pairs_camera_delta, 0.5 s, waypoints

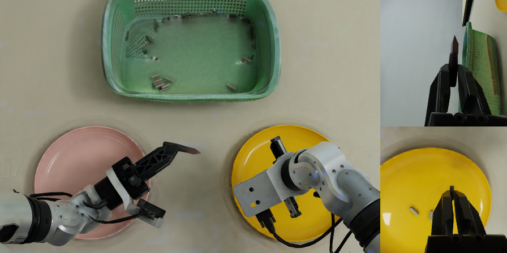R 120 90 878, -32 20 92, -45 -89 4, 4. L -28 38 848, 82 -56 8, 4 20 98, 11. Camera 927, 0 -30 -95

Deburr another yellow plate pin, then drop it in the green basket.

R: position x=-64 y=-38 z=-35 rotation rx=+16.6 ry=-4.8 rz=+34.5 grip=-4 | L: rotation rx=-0.1 ry=+0.0 rz=+0.0 grip=-11
